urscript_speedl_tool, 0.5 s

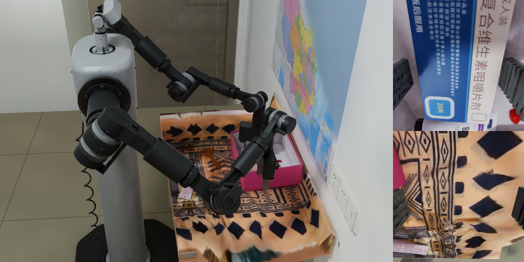R 246 1128 1329, 0 100 0, 11 0 -99, 80. L 255 1266 1691, -5 100 3, 99 5 -15, 69. Camera 1310, 0 56 83, 100 0 0

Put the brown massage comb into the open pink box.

speedl(in_tool([0.000, 0.000, 0.000, 0.00, 0.00, 0.00]), a=5) # right
rq_move(0) # right
speedl(in_tool([0.002, -0.007, -0.078, -0.01, 0.01, 0.05]), a=5) # left
rq_move(35) # left
